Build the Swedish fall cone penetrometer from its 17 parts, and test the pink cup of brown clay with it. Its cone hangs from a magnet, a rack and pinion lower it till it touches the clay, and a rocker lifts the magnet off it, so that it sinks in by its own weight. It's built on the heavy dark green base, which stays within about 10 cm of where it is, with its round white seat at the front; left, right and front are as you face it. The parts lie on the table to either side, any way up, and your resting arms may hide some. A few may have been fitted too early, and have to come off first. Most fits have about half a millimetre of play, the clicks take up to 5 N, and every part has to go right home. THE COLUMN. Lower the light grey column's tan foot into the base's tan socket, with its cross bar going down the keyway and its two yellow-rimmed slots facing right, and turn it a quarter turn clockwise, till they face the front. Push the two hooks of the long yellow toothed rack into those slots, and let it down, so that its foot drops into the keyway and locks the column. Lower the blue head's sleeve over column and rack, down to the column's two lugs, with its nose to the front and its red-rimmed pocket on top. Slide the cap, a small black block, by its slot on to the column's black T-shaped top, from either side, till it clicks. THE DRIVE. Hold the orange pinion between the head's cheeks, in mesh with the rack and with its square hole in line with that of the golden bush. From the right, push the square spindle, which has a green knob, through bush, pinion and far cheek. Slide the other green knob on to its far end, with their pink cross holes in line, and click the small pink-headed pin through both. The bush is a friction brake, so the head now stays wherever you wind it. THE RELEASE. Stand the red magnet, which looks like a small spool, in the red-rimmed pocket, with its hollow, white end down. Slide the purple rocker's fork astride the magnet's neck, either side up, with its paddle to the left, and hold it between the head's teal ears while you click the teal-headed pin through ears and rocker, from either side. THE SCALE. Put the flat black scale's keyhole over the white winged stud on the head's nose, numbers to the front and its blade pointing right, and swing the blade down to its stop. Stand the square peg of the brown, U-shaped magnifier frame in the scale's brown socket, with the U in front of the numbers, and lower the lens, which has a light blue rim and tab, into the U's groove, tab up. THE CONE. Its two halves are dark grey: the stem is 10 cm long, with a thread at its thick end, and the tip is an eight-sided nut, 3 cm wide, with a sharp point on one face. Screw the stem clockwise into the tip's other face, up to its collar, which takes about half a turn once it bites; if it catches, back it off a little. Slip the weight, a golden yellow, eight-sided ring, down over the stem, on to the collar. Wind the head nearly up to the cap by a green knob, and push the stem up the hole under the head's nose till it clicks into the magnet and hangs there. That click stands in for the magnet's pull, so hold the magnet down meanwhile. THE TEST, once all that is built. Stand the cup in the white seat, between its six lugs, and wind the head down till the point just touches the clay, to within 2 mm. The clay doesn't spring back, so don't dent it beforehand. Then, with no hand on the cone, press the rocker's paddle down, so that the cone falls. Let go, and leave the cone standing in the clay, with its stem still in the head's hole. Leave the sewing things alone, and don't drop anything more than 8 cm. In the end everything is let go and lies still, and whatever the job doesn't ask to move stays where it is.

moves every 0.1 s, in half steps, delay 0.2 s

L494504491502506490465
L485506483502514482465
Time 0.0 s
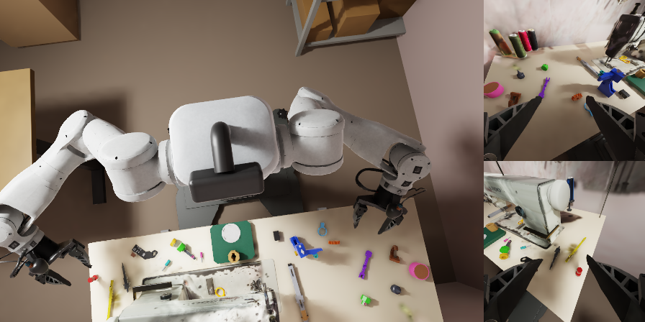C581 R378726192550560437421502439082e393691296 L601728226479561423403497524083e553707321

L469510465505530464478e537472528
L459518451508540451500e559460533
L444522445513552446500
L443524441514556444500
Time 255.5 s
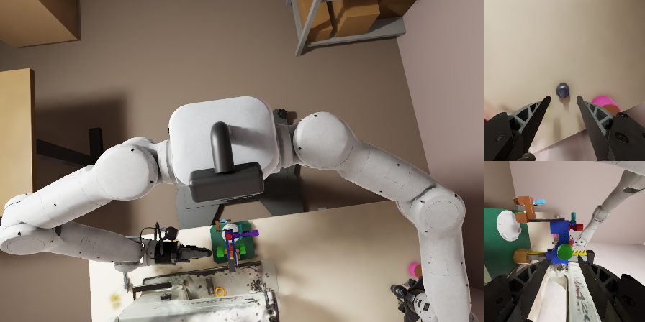C581 R479730210600501500501400504052e381662236 L636751173511599492546502589052e605656248

R532496505
R528496502
R518498502
R512500502
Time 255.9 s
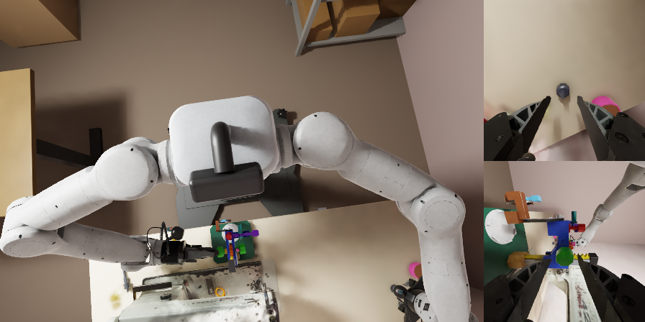C581 R485729210600501499501400503052e382663235 L636751173511599492546502589052e605656248

R506500501
hold
R502498502500498498460
R502498502500498498460
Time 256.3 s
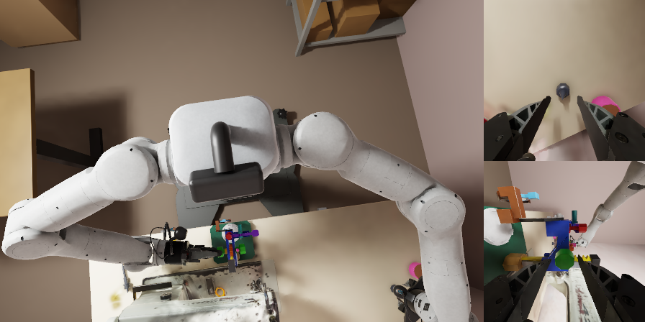C581 R486729210600501500501400504052e383663233 L636751173511599492546502589052e605656248

R500502500500500500462
R500500500500500500472
R500500500500500500472
R500500500500500500472
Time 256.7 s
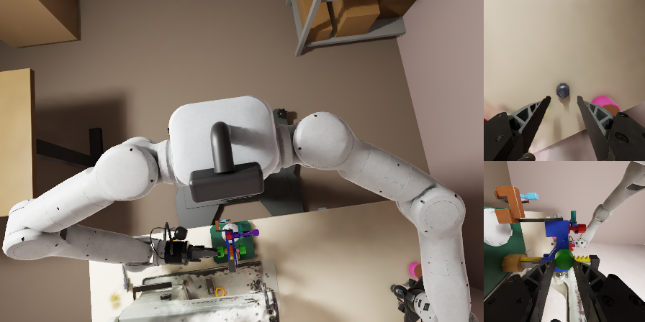C581 R487729210600500500500400503030e383663233 L636751173511599492546502589052e605656248

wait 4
R500498500508500502490
R500496498518500502490
R500494500532500505490
R500492500544500505490
R500490502552500507490
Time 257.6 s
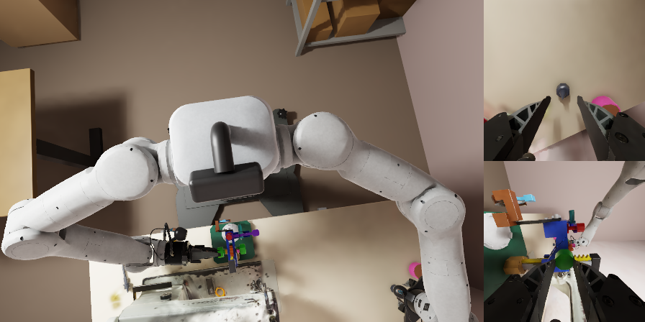C581 R487729210600502500502400494030e382663234 L636751173511599492546502589052e605656248

R502488502556500508490
R499486504556500506490
R499486504554500505490
R502488502556500508490
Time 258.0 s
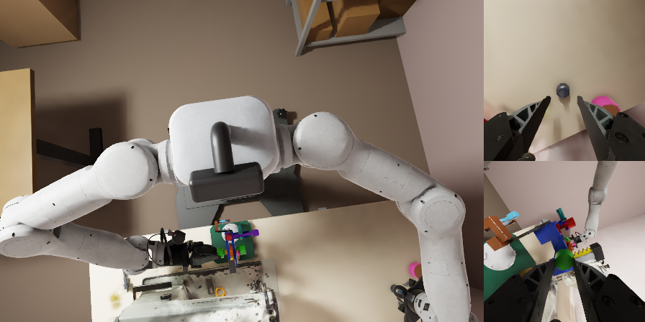C581 R487728210600507501507408461030e381660235 L636751173511599492546502589052e605656248

R502486502556500508490
R501488504554500505490
R501488504554500505490
R501488504554498507490
